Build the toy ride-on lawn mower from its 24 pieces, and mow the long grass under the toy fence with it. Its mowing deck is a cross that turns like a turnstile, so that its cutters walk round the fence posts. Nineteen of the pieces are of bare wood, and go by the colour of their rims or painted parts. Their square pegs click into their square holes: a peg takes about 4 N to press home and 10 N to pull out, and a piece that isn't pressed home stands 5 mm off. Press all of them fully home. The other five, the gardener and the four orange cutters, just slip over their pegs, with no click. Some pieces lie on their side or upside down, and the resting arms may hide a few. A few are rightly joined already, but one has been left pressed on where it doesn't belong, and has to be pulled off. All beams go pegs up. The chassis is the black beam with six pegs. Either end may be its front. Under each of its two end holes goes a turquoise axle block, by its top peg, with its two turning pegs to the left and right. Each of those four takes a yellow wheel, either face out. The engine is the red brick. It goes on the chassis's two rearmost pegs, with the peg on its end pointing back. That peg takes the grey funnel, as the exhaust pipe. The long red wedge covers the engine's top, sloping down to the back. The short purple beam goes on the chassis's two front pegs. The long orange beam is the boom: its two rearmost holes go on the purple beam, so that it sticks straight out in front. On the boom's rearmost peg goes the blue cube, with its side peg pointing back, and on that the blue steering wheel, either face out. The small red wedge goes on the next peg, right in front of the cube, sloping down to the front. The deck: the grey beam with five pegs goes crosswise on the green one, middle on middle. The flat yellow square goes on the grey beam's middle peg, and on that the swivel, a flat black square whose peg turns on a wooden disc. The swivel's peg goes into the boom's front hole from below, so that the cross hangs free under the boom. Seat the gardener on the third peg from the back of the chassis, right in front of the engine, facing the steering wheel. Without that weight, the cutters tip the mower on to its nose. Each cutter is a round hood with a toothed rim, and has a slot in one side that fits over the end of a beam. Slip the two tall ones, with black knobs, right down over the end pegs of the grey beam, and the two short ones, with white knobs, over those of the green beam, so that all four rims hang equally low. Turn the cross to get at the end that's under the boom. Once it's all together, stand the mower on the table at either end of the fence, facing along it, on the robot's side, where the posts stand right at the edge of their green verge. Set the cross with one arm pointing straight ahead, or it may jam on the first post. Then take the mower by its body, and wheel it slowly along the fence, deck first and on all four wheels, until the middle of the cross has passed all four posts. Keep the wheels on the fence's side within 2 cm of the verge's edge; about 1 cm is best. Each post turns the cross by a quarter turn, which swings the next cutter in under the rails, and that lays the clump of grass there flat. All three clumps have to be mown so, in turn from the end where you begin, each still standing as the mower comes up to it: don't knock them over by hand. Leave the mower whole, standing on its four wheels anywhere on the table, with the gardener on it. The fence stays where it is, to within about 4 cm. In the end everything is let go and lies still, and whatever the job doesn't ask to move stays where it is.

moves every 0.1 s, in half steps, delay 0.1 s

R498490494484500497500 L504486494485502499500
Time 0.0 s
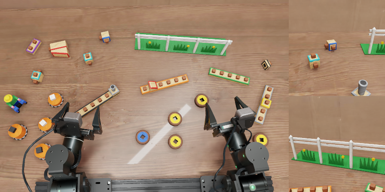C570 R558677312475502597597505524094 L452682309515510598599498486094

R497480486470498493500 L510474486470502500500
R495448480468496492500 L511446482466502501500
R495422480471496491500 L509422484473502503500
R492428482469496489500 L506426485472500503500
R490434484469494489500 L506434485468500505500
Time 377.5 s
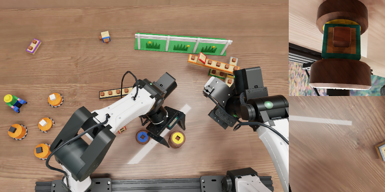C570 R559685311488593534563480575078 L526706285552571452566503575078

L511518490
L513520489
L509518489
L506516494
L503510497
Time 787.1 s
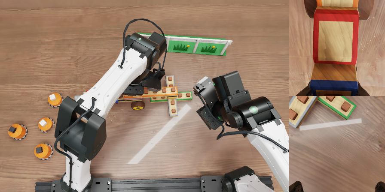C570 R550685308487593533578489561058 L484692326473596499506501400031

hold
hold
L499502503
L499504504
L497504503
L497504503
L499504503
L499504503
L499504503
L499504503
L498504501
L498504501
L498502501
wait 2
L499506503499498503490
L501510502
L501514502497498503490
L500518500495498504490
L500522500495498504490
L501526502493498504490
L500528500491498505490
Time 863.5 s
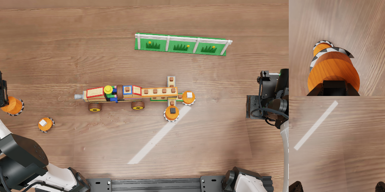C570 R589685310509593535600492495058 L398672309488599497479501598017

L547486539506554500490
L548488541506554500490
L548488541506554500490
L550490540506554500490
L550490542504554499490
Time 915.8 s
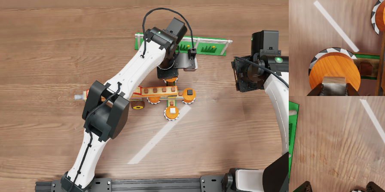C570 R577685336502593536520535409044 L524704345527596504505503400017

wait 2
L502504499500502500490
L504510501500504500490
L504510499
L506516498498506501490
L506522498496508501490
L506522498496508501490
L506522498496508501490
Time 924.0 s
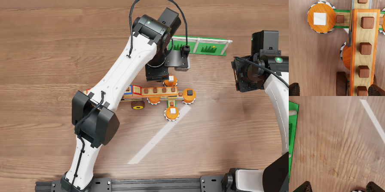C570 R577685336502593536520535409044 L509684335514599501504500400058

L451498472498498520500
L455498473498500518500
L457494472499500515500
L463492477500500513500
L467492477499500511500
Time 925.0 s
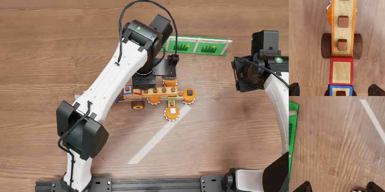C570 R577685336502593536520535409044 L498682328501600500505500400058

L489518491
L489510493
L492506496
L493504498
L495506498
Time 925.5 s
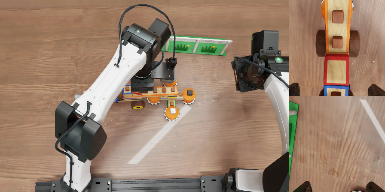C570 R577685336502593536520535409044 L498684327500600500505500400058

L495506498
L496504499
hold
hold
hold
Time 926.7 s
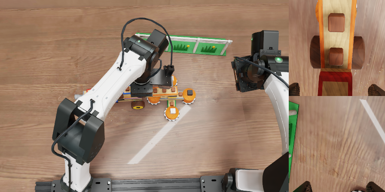C570 R577685336502593536520535409044 L496697327499600500505500400058

L503552490495500504500
L504544492493500504500
L504542492493500504500
L504544494495500504500
L503546490493500504500
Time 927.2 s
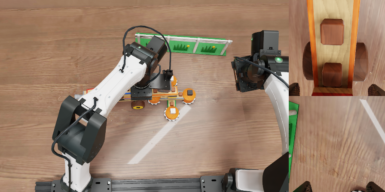C570 R577685336502593536520535409044 L496703327499600500505501400058

L501544491491500505500
L504540492493500504500
L504536492493500504500
L502534489491500505500
L507526496494500502500
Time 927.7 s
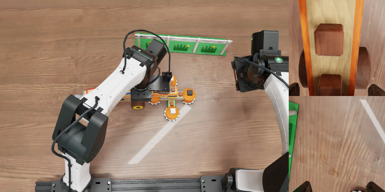C570 R577685336502593536520535409044 L496705326499600501505501400058

L511520502498500501500
L511520501498500501493
L508520497496500501493
L506520494495500504500
L506520492493500504500
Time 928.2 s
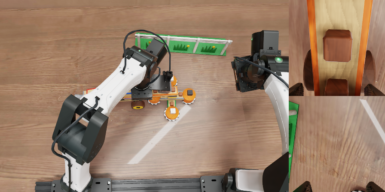C570 R577685336502593536520535409044 L497705328500600503505502400051

L506520492493500504500
L504520494492500503500
L503520497494498502495
L503514497496498501495
L504506499
hold
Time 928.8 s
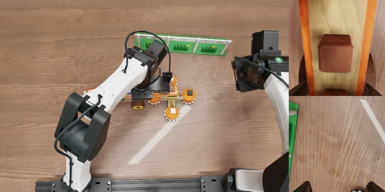C570 R577685336502593536520535409044 L497708327499600500505500400047

L504502499
hold
L504498499500500500494
L504498499500502500494
L504498501
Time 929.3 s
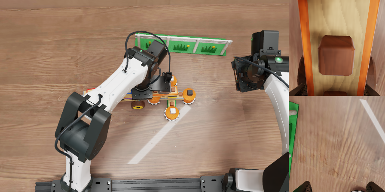C570 R577685336502593536520535409044 L497708327499600500506500400041

L504498501
hold
hold
L501498502500500500460
L501498502500500500460
L501498504502500499470
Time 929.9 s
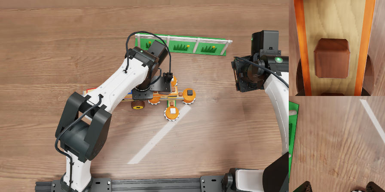C570 R577685336502593536520535409044 L497708327499600500506500400031

L501498504502500499470
L501498502500500500470
hold
L501498504
L501498504
hold
L501476508506500498490
L502454512509500497490
L501436515509500497490
L497418516511498496490
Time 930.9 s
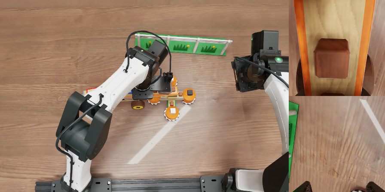C570 R577685336502593536520535409044 L497706327498600499506499400031

L477416531513500495490
L456418545515502495490
L452426544515504495490
L434438554516504497490
L426446555516508497490
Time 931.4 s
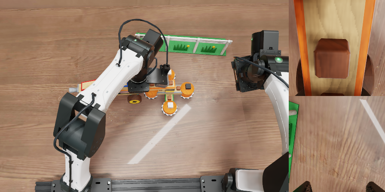C570 R577685336502593536520535409044 L492699332500600499505499400031

L418452557516510499490
L437456545516508499490
L438458542515510499490
L433460546517510501490
L419460555517510501490
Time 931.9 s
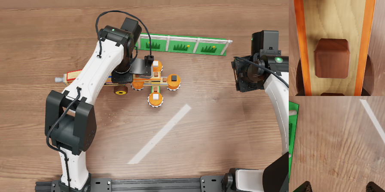C570 R577685336502593536520535409044 L480697339501600502501502400031

L433462544515508501490
L432464542516508503490
L428464543516510503490
L419462549516512503490
L430462543516508503490
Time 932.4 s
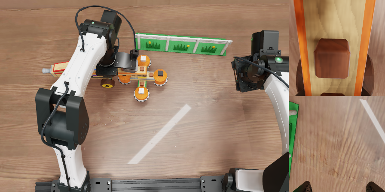C570 R577685336502593536520535409044 L466697346501600503498503400031

L429466539516508505490
L427472540516510505490
L416476545517512507490
L429472539516508505490
L455478553515506506490
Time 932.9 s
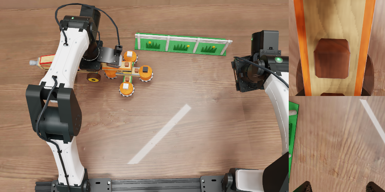C570 R577685336502593536520535409044 L453700351500600505495505400031

L478482571515506506490
L485488581516504505490
L486482551514502504490
L488468544512502504490
L489456548514500504490
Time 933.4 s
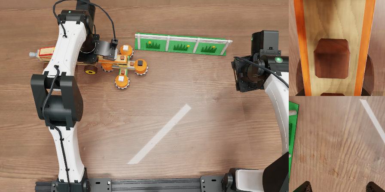C570 R577685336502593536520535409044 L452706361500600505493505400031

L490452556518500504490
L490456550516500503490
L487458536512500504490
L488458534514500504490
L488456532514500504490
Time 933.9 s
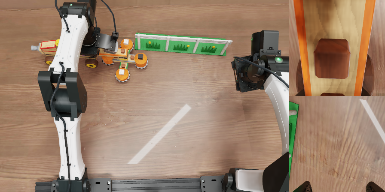C570 R577685336502593536520535409044 L452706369500600507493507400031

L489452529514500504490
L487452530514500504490
L487452530514500504490
L488454521514500504490
L489454517514500504490
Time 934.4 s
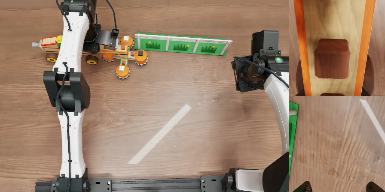C570 R577685336502593536520535409044 L452707372500600506493506400031

L487452511514500504490
L487452511514500504490
L486452509512500504490
L486452509512500504490
L489452510514500504490
L491458510511500502490
L493460504510500503490
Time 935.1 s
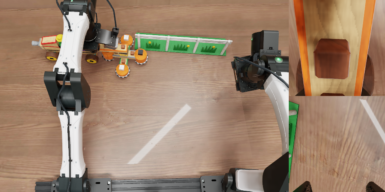C570 R577685336502593536520535409044 L452706373499600508492508401031

L495460504509500501490
L495464504509500501490
L497470503506500500490
L498482501
hold
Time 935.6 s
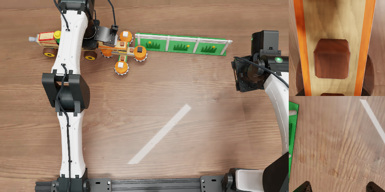C570 R577685336502593536520535409044 L451700374498599513492512401031

L498508501
L497510499
L497510499
L499510498
L498510501
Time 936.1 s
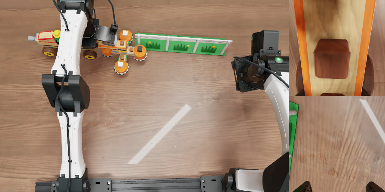C570 R577685336502593536520535409044 L451700374498599512492512401031

L498510501
L498510501
L500510500
L502512499
L502512499
L502510499
L502516499
L503522497
L503528497494500500490
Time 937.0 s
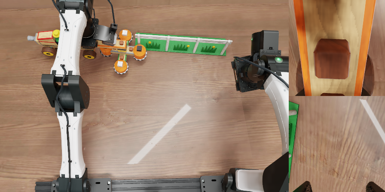C570 R577685336502593536520535409044 L451700375499599514492514401031

L502528487489500499490
L503524490491500499490
L503530497493500498490
L503534497493500498490
L505540496493500498490
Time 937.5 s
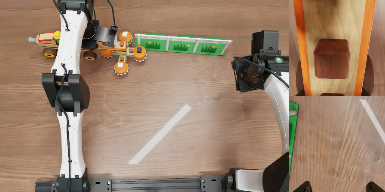C570 R577685336502593536520535409044 L451702373498599511492511401031

L505538496493500498490
L505544490489500498490
L506544485487500498490
L504544486487500498490
L504542486487500498490
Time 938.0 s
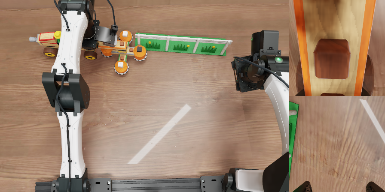C570 R577685336502593536520535409044 L451703375498599512492512401031

L504540486487500498490
L504536488489500498490
L505530490490500497490
L505526490492500496490
L504522492493500498490
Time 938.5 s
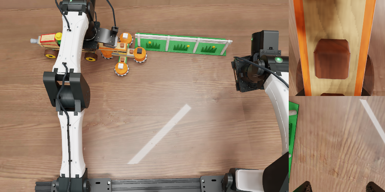C570 R577685336502593536520535409044 L451705374498599510492510401031

L502520489491500499490
L502514493
L502506499
L503502501
hold
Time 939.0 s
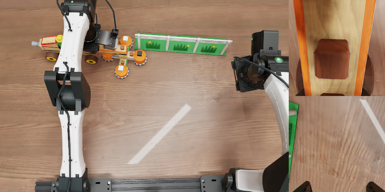C570 R577685336502593536520535409044 L451708373498600507492507401031

R484484508501490491482 L503504501
R467468513503480484482 L503508501
R445466525507468477492 L503506501500500500527
R433468538510462473500 L501508497499500498528
R426482538509462471500 L501508497499500498522
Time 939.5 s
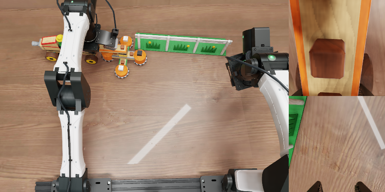C570 R569682338504592538535534413027 L451708374499600508492508401057

R423486541511462471500 L502508493
R446486533511472477500 L502508489
R446484533513474477500 L502498487
R438482534515474476500 L501484485499500498500
R439484531514476478500 L502480489
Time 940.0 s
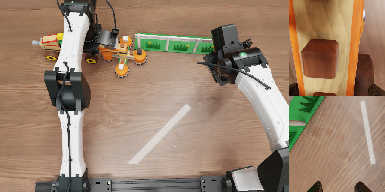C570 R555682343508589544558532425027 L451708373499600507492507401058

R436486530512476479500 L501464491506500498500
R433484531514474478500 L502456495510500499500
R430482530514474480500 L502458495510500499500
R427482527516476480500 L502452495510498499500
R423482528518476479500 L501448497508496497500
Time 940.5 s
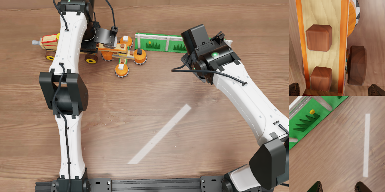C570 R541682347510586550574528439027 L451700373499599513492513401058

R420484527518476479500 L501448497508494497500
R419484523516476480500 L496444499509488497500
R419484521518478479500 L488440496511482496500
R412482521521478480500 L483432493513478495500
R442482516516484484500 L487444494511482496500
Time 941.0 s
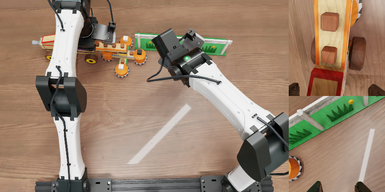C570 R523682351510580560586523455027 L450692372499598518497518402058

R442482516516486486500 L475464481505478496500
R432480517518484485500 L460482469501472496500
R410482514520480483500 L446490459496466495500
R433488508514486487500 L459492472498474494500
R437486509514488487500 L461494471501474496500
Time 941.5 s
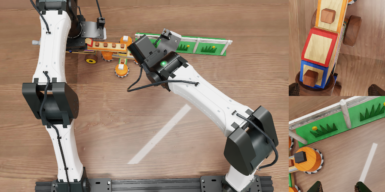C570 R509682352509574567593518468027 L441686367497598519513520403058

R429480509517488488500 L461500467502472495500
R410480507520484485500 L451502455502468495500
R432486504515488489500 L463498466502474495500
R436486503515490489500 L463498466502474495500
R429482503519490487500 L462504464505472496500
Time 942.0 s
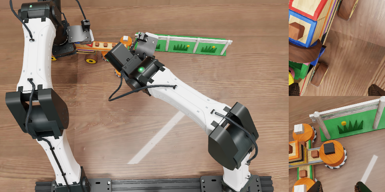C570 R497681352508569572596513477027 L432685361496597522528523407058

R411482499521486487500 L453506455507468496500
R433488495515488489500 L467502465505474496500
R435490497515490489500 L467500465505474496500
R428488499520492489500 L464506464505472496500
R411490492521490487500 L454508452504468494500
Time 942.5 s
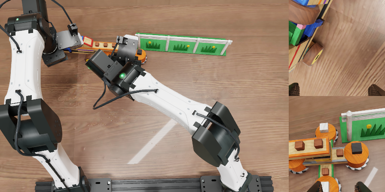C570 R482681352506561579599508486027 L424685354493596527544527414058

R434494491517492488500 L467504465504476494500
R454504495515494489500 L469504464507474496500
R466508501516498490500 L471508463507474496500
R465512501516498492500 L469510458504472494500
R466514495514498491500 L474506467504476494500
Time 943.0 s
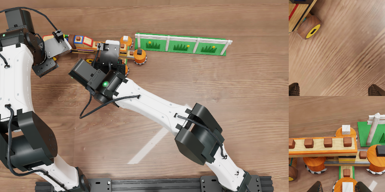C570 R472684351506554584600503492027 L415685346489595530558531424058

R478510499510498492500 L480508473504478494500
R487504506507500496500 L483510476502482495500
R493502511506502498500 L487512479502484495500
R496504512506502498500 L490510482502486495500
R496502512506502500500 L492510482503486497500
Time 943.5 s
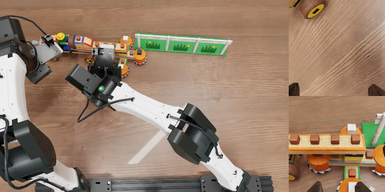C570 R470687351506552585600500493027 L411685342487594532565533432058

R496500512 L492508484503486497500
R500504513 L492508482501488496500
R502508512 L491510486501488496500
R502508512 L494510489501492496500
R503508509 L500510494499494496500
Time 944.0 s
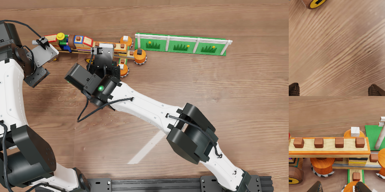C570 R469686352505551586600501493027 L409685339485593533569534436058

R503508508 L502508495
R503506508 L503508497
R503504508 L503508497
R502504506 L503508497
R501502504 L503508497
